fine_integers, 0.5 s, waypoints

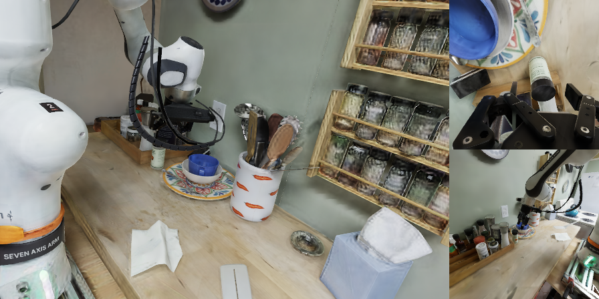R 455 241 139, 9 33 -94, -93 36 3, 76. Camera -84 -513 495, 69 62 -37, 71 -68 17
45479,24089,13866,-16149,23625,3211,7564

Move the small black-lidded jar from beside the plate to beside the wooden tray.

44841,25085,14463,-17099,22003,3619,8062
